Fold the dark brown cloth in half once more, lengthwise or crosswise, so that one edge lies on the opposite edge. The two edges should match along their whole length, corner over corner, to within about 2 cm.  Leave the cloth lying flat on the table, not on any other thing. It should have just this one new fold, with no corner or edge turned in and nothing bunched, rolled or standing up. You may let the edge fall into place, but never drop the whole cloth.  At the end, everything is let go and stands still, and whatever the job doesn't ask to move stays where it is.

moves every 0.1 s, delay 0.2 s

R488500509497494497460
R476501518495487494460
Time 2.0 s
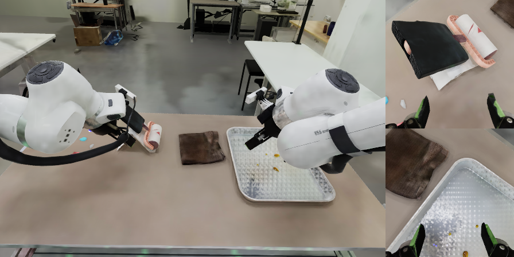C538 R554619389481585548577483562087e603508268 L442622386516587547586512450087e400508265

R479500518496491496460
R483501517496492497460
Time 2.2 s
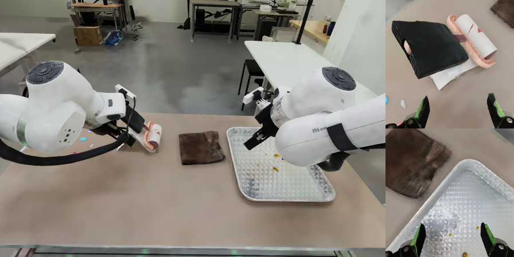C538 R549619391480588543570481569076e602508272 L442622386516587547586512450087e400508265

R480502515495488495463
R478500517495491496473
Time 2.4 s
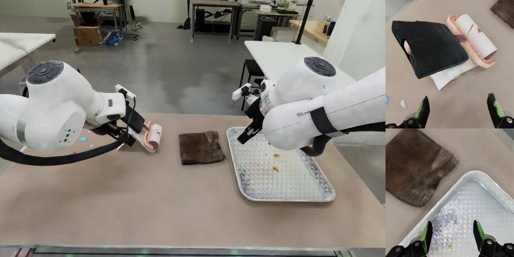C538 R546620394480589541566481573058e600509278 L442622386516587547586512450087e400508265

R478502520496491496481
R478503517496488494491
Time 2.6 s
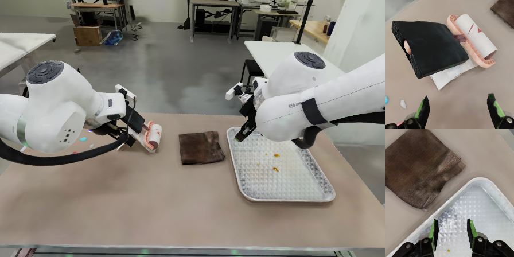C538 R542620397480591536560482578044e599509281 L442622386516587547586512450087e400508265

R478501516495491495500
R478502520495491495500
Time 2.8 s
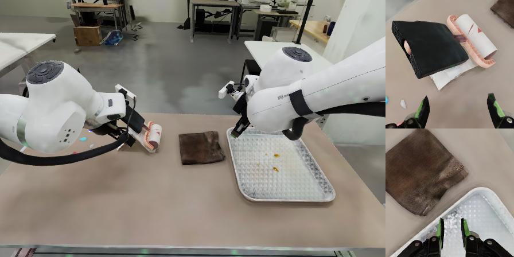C538 R538621401481593533553482583031e596510286 L442622386516587547586512450087e400508265

R478504519496488495500
R479503516496491496500
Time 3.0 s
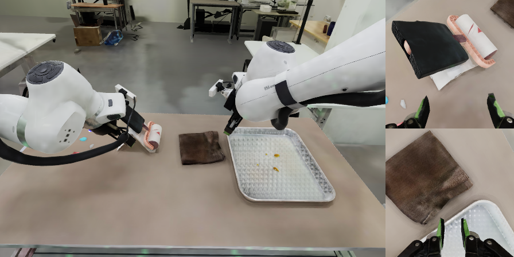C538 R533621404482594528547483587030e593512292 L442622386516587547586512450087e400508265

R479504517495490495500
R478503518495487494500
